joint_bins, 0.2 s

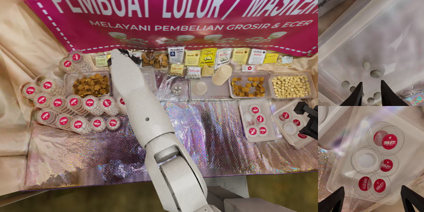R joints 13 -17 11 110 87 -53 93, 378 -238 97, 6 -12 -99, 79 -60 12, 74. L joints 25 14 19 -50 -78 34 74, 593 506 32, 0 1 -100, -51 -86 -1, 24. Torso joints -168. Base. Camera 272 394 775, 28 -4 -96, -3 -100 3

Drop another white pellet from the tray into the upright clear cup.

128 128 128 128 128 128 128 211 128 127 128 128 128 128 128 67 128 128 128 128
